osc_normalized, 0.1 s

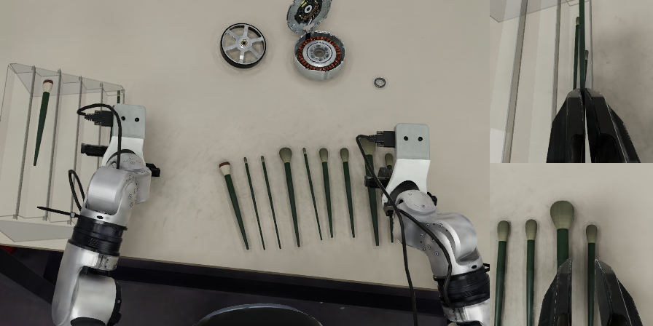R 357 -232 53, 74 -7 -67, -11 -99 -2, 19. L 432 201 57, 69 26 -68, 0 -94 -35, 3. Camera 0 4 849, 44 -1 -90, -7 -100 -2

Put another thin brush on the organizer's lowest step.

[0.000, 0.000, 0.000, -0.002, -0.005, 0.000, 0.52, -0.001, -0.001, -0.002, 0.000, 0.000, 0.000, 1.00]
